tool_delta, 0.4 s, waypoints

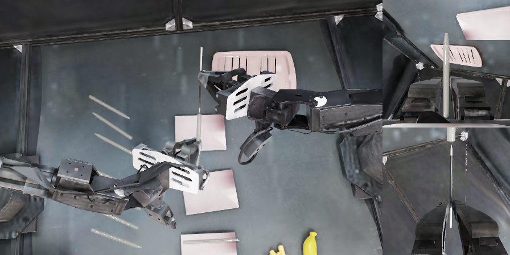R 17 634 315, -77 43 47, -64 -55 -53, 2. L 0 735 214, 55 60 58, -83 38 41, 8. Camera 937, -1 95 32, 100 1 0

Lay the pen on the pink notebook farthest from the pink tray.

R507499500500500500498 L500500500500500500492
